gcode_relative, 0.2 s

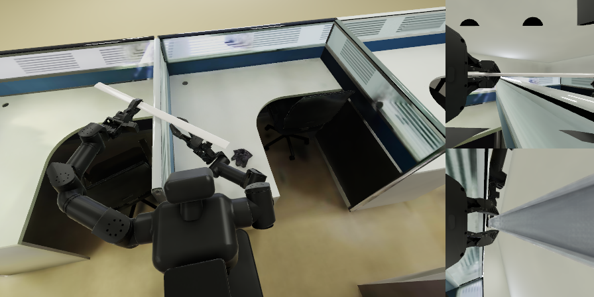R 553 63 352, 53 62 59, 76 -64 -1, 46. L 731 248 365, 86 -50 0, 0 0 -100, 8. Camera -225 -68 1200, 56 -9 -83, -17 -99 -1

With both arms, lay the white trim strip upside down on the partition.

T1 G91 G1 X0.0 Y0.0 Z-2.8 A0.0 B0.0 C0.0 S0.0
T2 G91 G1 X0.0 Y0.0 Z-2.9 A0.0 B0.0 C0.0 S0.0
